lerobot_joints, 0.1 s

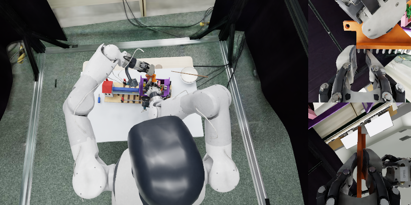R joints 34 -97 -54 -114 -63 -4 66, 497 7 226, 92 16 -35, 3 88 47, 8. L joints -7 -75 32 -45 97 25 70, 525 -5 282, -18 -83 -52, 36 44 -82, 17. Camera 9 16 1235, 33 -2 -94, -5 -100 0
{"right_j1.pos": 34.2, "right_j2.pos": -96.7, "right_j3.pos": -54.3, "right_j4.pos": -113.8, "right_j5.pos": -63.1, "right_j6.pos": -3.8, "right_j7.pos": 66.0, "right_grip.pos": 6, "left_j1.pos": -6.9, "left_j2.pos": -74.9, "left_j3.pos": 31.6, "left_j4.pos": -44.8, "left_j5.pos": 96.6, "left_j6.pos": 24.7, "left_j7.pos": 70.0, "left_grip.pos": 13}

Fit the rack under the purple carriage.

{"right_j1.pos": 34.2, "right_j2.pos": -96.6, "right_j3.pos": -54.2, "right_j4.pos": -113.9, "right_j5.pos": -63.1, "right_j6.pos": -3.9, "right_j7.pos": 65.8, "right_grip.pos": 0, "left_j1.pos": -6.9, "left_j2.pos": -74.9, "left_j3.pos": 31.6, "left_j4.pos": -44.8, "left_j5.pos": 96.6, "left_j6.pos": 24.7, "left_j7.pos": 70.0, "left_grip.pos": 0}
